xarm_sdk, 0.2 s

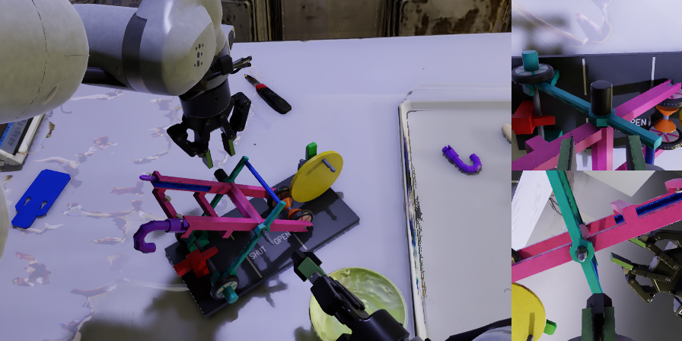R 361 31 146, 73 68 3, -34 33 88, 6. L 538 187 203, -2 0 -100, 62 -78 -2, 36. Camera -8 13 846, 62 13 -78, 9 -99 -9
right.set_servo_cartesian([360.6, 31.4, 146.2, 88.2, 28.4, 132.2])
right.set_gripper_position(63)
left.set_servo_cartesian([538.1, 186.6, 203.1, -179.1, 1.1, 38.5])
left.set_gripper_position(354)

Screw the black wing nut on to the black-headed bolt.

right.set_servo_cartesian([360.4, 50.9, 127.6, 90.4, 31.9, 127.9])
right.set_gripper_position(0)
left.set_servo_cartesian([549.3, 192.6, 182.1, -178.1, 0.0, 37.5])
left.set_gripper_position(350)
